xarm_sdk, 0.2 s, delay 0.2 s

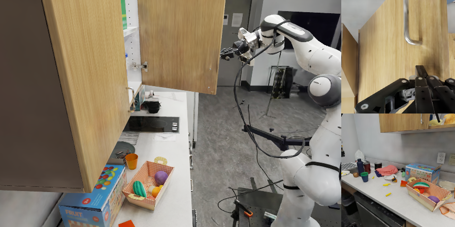R 394 -425 687, 86 34 -39, -37 93 0, 0. Camera 360 767 925, 20 -88 -43, -97 -22 0
arm.set_servo_cartesian([394.3, -425.3, 686.6, 179.3, 67.1, -159.2])
arm.set_gripper_position(0)

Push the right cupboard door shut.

arm.set_servo_cartesian([430.1, -316.6, 671.4, 180.3, 68.0, -157.2])
arm.set_gripper_position(3)
